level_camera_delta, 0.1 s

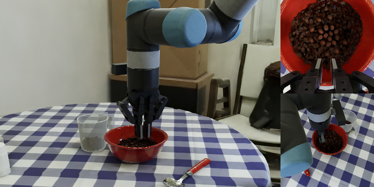R 7 269 734, 0 100 0, 88 0 48, 13. Camera 351, 0 23 97, 100 0 0

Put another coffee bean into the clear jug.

R498526505500500500499
